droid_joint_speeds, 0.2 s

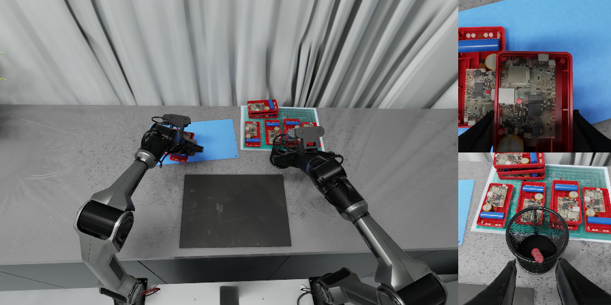R joints 20 71 -63 -19 40 24, 350 -199 170, 76 6 -64, 9 -100 1, 31. L joints -21 102 -86 5 50 -14, 436 161 67, 53 -8 -84, -17 -99 -1, 60. Camera -95 18 821, 56 -2 -83, -1 -100 2

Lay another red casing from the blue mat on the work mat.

[-0.01, 0.02, -0.03, 0.03, 0.03, -0.02, 0.70, -0.41, -0.18, 0.23, 0.29, 0.09, -0.58, 0.51]
